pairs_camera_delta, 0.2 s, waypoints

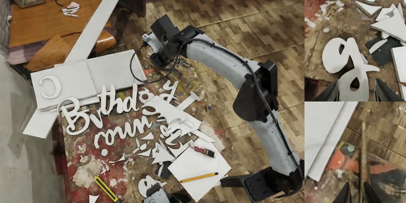R 17 -164 759, -33 7 94, 69 -66 29, 15. L 23 293 551, -25 -20 95, 84 -54 10, 39. Camera 695, 0 -42 -91

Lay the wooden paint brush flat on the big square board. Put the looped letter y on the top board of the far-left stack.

R: position x=+6 y=-2 z=+12 rotation rx=-0.3 ry=+0.8 rz=+1.3 grip=-1 | L: position x=+0 y=+0 z=+0 rotation rx=-0.1 ry=-0.1 rz=+0.0 grip=-1
